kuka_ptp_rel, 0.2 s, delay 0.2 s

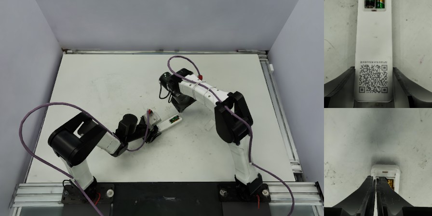R joints 38 126 105 -71 22 97, 354 -75 62, 22 -31 -93, -86 -51 -3, 0. L joints -37 102 23 53 19 8, 274 37 19, 48 -78 -41, -85 -53 1, 36. Camera -159 13 945, 51 0 -86, -1 -100 -1

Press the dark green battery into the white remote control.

R: PTP_REL {A1 0.04, A2 -0.19, A3 -0.54, A4 0.53, A5 0.01, A6 -0.11}
L: GRIP(0.0)
